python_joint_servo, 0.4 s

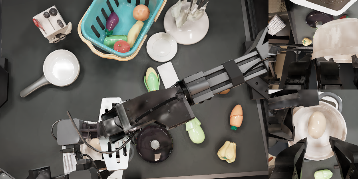R joints 18 27 -24 4 71 16, -186 47 183, -17 25 -95, 99 5 -16, 50. L joints -47 10 18 -119 -48 88, -249 48 173, 11 -77 -63, 99 13 0, 8. Camera -181 -16 819, 18 -1 -98, -7 -100 -1
right.servo_j([0.319, 0.463, -0.419, 0.063, 1.245, 0.287])
right.gripper.move(0.050)
left.servo_j([-0.822, 0.174, 0.322, -2.079, -0.842, 1.530])
left.gripper.move(0.008)

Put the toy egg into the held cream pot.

right.servo_j([0.302, 0.161, -0.161, 0.069, 1.285, 0.273])
left.servo_j([-0.826, 0.174, 0.328, -2.074, -0.841, 1.522])
left.gripper.move(0.000)
